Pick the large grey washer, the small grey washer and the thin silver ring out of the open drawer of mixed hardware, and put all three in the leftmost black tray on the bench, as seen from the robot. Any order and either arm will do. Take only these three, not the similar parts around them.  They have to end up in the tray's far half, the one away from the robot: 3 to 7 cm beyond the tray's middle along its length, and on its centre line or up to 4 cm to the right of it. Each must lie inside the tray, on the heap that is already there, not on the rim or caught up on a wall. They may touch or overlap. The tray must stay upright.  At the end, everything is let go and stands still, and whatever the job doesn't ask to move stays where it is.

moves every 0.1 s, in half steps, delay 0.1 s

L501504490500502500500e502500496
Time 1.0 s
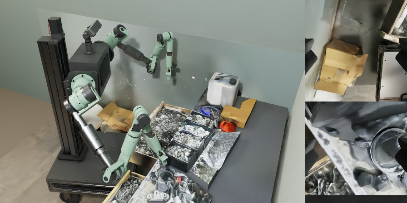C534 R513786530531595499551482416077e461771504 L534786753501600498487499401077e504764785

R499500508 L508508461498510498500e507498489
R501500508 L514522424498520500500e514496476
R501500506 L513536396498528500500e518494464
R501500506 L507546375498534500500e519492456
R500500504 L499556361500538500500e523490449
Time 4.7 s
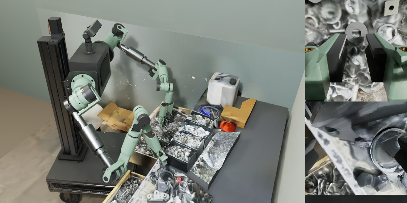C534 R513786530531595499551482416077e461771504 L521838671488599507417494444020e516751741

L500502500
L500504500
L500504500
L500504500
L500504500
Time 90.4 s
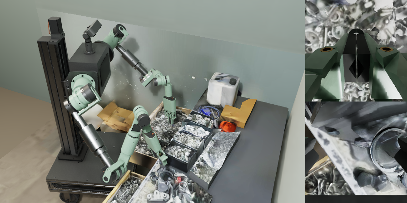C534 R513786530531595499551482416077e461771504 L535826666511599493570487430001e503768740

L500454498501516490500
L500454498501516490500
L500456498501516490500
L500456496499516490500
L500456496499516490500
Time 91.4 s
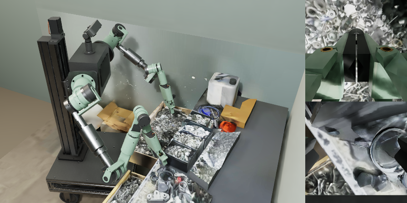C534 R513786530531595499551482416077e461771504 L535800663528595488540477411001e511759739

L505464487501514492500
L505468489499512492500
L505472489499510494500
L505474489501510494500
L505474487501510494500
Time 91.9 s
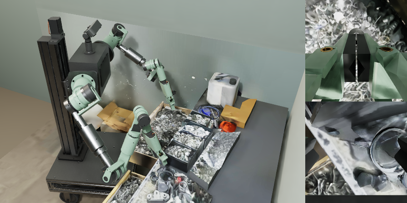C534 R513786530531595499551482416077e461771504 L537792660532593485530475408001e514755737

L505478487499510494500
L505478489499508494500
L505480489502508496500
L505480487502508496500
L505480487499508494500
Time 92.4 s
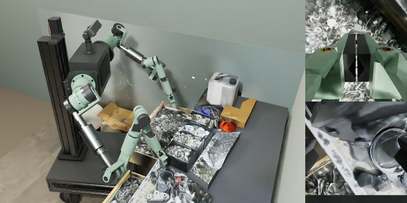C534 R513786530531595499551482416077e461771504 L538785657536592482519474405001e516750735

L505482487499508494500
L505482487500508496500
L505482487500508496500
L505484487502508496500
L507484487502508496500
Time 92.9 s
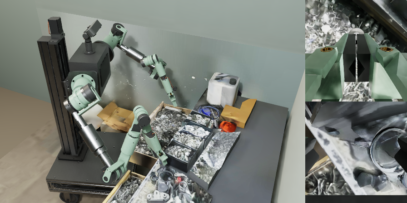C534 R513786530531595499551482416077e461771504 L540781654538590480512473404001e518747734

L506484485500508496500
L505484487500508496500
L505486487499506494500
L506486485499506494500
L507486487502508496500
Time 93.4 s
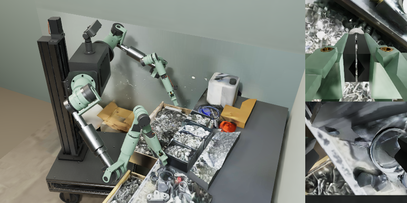C534 R513786530531595499551482416077e461771504 L541776650541588477503473404001e519743733

L509486487502508496500
L508488485500506496500
L506488485500506496500
L507488487500508496500
L508490485500508496500
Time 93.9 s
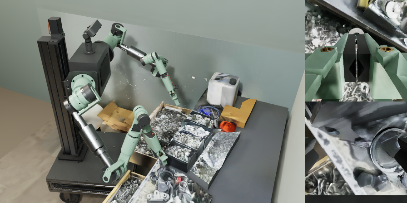C534 R513786530531595499551482416077e461771504 L543773646543587474496473404001e520741732

L510490485502506496500
L508490485502506496500
L505494489500506496500
L504498496
L504498496
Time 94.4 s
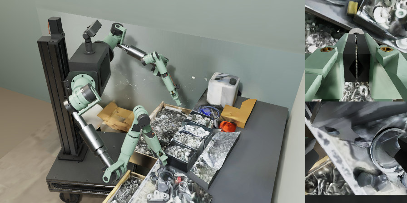C534 R513786530531595499551482416077e461771504 L545771643544585472489474404001e521738731

L502498496
L502498496500502500500
L502498496
L502498498500502498500
L502500498
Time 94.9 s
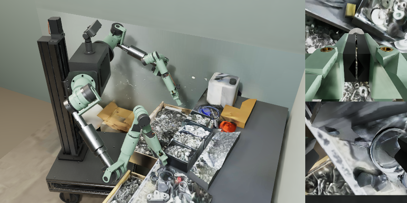C534 R513786530531595499551482416077e461771504 L546770642545585471488474404001e521738731

L504500498
hold
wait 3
L505496491502506498500
L510490485502510496500
L512490485499508494500
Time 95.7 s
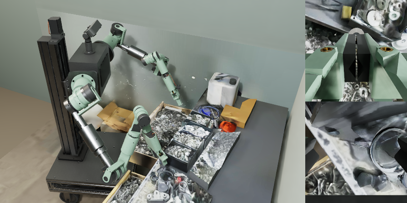C534 R513786530531595499551482416077e461771504 L547769640545584470484475405001e522737730

L512492485499506494500
L510494485500506496500
L512494483502508496500
L512494483502508496500
L512494483500508496500
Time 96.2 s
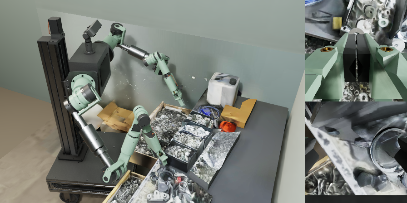C534 R513786530531595499551482416077e461771504 L550767635547582467475476406001e523735730

L512496485500508496500
L512496485500506496500
L512496483500506496500
L514498482499508494500
L514498484499508494500
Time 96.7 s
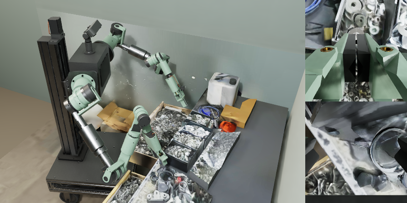C534 R513786530531595499551482416077e461771504 L553766630547580463467477409001e523733730

L514498484502506496500
L514500484502506496500
L514498482500508496500
L512500485500508496500
L512500485500506496500
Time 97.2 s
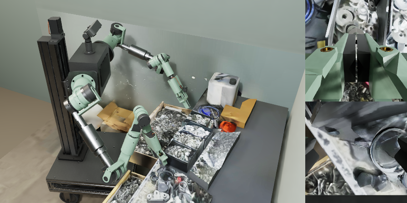C534 R513786530531595499551482416077e461771504 L557766627548578460460479411001e523732730

L514500484500506496500
L514500484500508496500
L514502484502508496500
L514502484502506496500
L513500487500506496500
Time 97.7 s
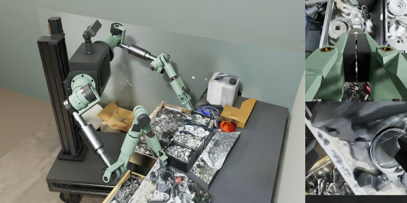C534 R513786530531595499551482416077e461771504 L562766622549576457453481414001e524731730

L513502487500506496500
L512502485500506496500
L512502485500508496500
L515504486500506496500
L515504486
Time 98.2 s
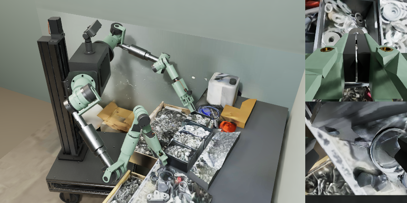C534 R513786530531595499551482416077e461771504 L564766618548574453447483417001e524731729

L514502484
L512502485500502498500
L512504485
L512504485500502500500
L513502487
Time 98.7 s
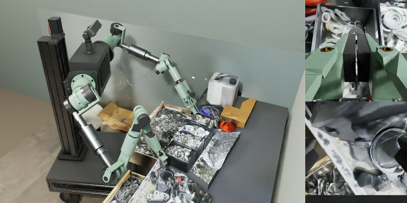C534 R513786530531595499551482416077e461771504 L569767615549573453446483418001e523730727

L513502487
L511502487
L509502487
L507502493
L505502493
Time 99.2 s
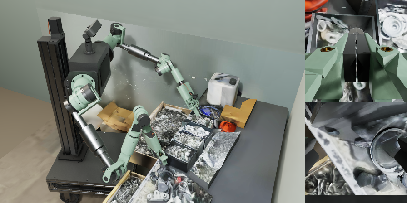C534 R513786530531595499551482416077e461771504 L572768611549573453445483418001e523729724

L507502491
L507500491
L505502493
L505502493
L505502493
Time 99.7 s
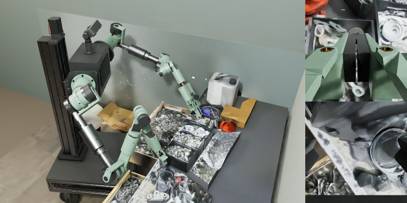C534 R513786530531595499551482416077e461771504 L574768610549573453445483418001e522728723

L503500494
L504500496
L504502496
L504502496e504486500
L504500496e504484502
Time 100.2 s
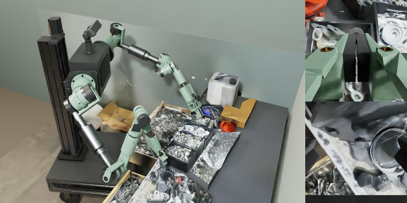C534 R513786530531595499551482416077e461771504 L574769608548573453445483418001e522728722

L504498498
L504500498
hold
L502502498
L502502496
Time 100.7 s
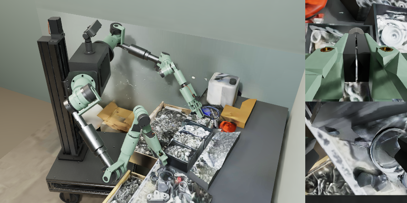C534 R513786530531595499551482416077e461771504 L576769607549573453445483418001e523726721

L502500496
L504500498
L504500496e504486500
L504500496e504486500
L504500498
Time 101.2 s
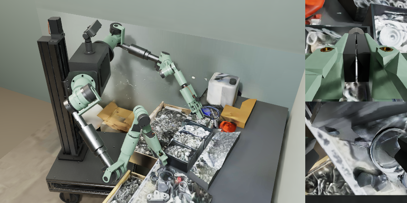C534 R513786530531595499551482416077e461771504 L576769606548573452445483418001e523725720

hold
hold
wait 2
L502508498
L504516498
L504514498
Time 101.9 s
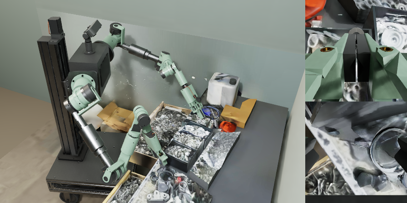C534 R513786530531595499551482416077e461771504 L577769606549573452445483418001e523724720

L504514498
L504512498
L504512500
L502512500
L502510498
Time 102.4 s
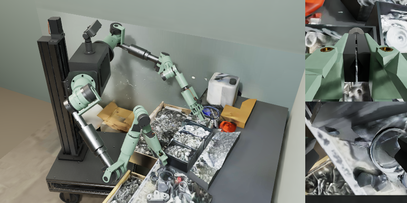C534 R513786530531595499551482416077e461771504 L578773605549573452445483418001e522726720

L502508498e502492500
L502508500e502490502
L502506500
L502506500
L502506500
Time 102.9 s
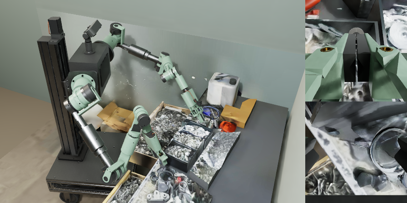C534 R513786530531595499551482416077e461771504 L578776605548573452445484418001e522726720

L502504500
L500504500
L500504500
L502506500
L502506500
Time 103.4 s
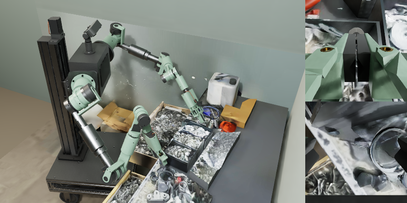C534 R513786530531595499551482416077e461771504 L578776605548573452445483418001e522726720

L500504500
L500504500e504490502
L502506500e504488502
L502504500
L500504500
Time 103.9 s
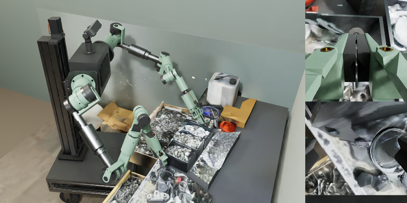C534 R513786530531595499551482416077e461771504 L578779605548574453445484418001e522725720

L502504500
hold
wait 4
L500502500
L500504500
L500506500
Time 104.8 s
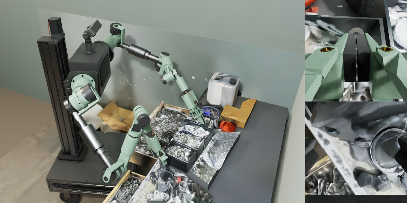C534 R513786530531595499551482416077e461771504 L579779604548573452445483418001e522725720

L498506500500498500500
hold
L500502500
L500504500
L500506500
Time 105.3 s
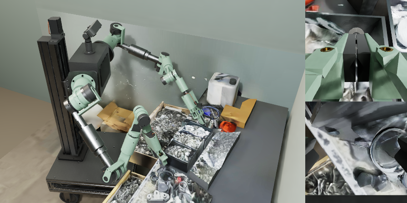C534 R513786530531595499551482416077e461771504 L579780605549573453446483418001e522726720

L500506502
L500504500e502492502
L502504500e502490500
L502504502
hold
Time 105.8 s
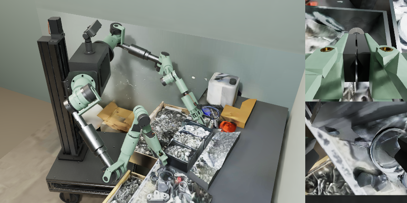C534 R513786530531595499551482416077e461771504 L578781604549573453445483418001e522725720

hold
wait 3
L500500500500500500514
L500500500500500500510
L500500500500500500507
hold
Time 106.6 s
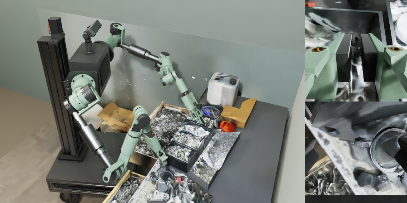C534 R513786530531595499551482416077e461771504 L578781604549573452445483418010e522725720

hold
hold
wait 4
L500486500
L500470500
L500448500
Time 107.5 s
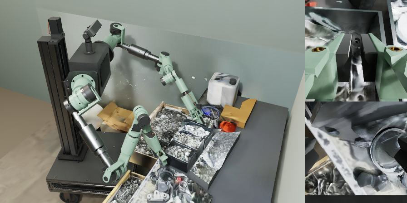C534 R513786530531595499551482416077e461771504 L578780605549574453446484418010e523723721

L502434500
L487432511
L473434525
L471436531500500498540
L471436531500500498540
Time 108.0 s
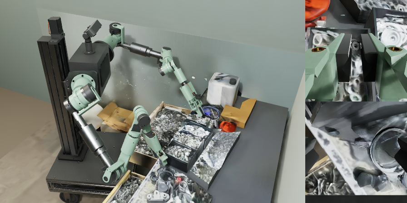C534 R513786530531595499551482416077e461771504 L575764609549574454446484418015e526716724

L471436531500500500539
L469438529500500500519
L484464516500500500507
L496490502
Le498510500
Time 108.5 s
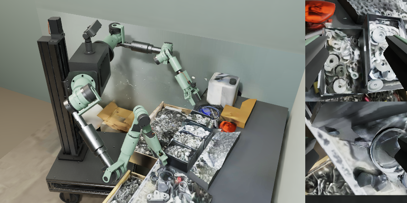C534 R513786530531595499551482416077e461771504 L568750615549573453446484418058e528710729

Le498510498
hold
hold
hold
hold
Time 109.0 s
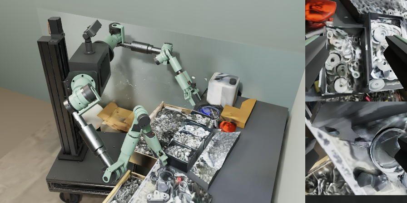C534 R513786530531595499551482416077e461771504 L568751616549574454446484417058e528711728

hold
hold
hold
hold
hold
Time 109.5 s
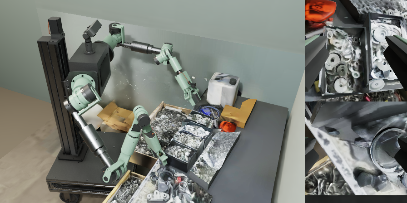C534 R513786530531595499551482416077e461771504 L568751616549574454446484417058e528711728

hold
hold
hold
hold
hold
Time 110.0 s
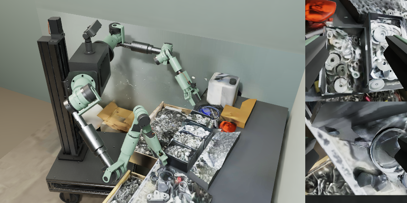C534 R513786530531595499551482416077e461771504 L568751615549574454446484417058e528711728

done
